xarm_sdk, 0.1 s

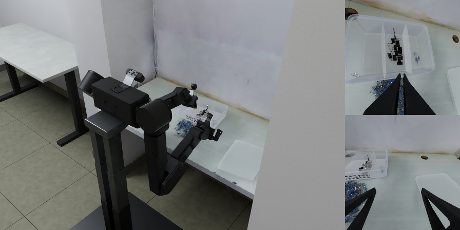R 443 -231 120, 93 0 -36, 0 -100 1, 99. L 556 -19 124, 58 -19 -79, 1 -97 24, 6. Camera -818 -1002 1214, 63 53 -56, 65 -76 0
right.set_servo_cartesian([443.5, -231.5, 119.8, 179.0, -68.9, 1.0])
right.set_gripper_position(845)
left.set_servo_cartesian([555.5, -19.5, 124.2, 163.2, -34.4, 10.0])
left.set_gripper_position(55)

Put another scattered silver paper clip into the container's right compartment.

right.set_gripper_position(844)
left.set_servo_cartesian([575.9, -47.1, 122.5, 162.8, -33.8, 6.3])
left.set_gripper_position(43)
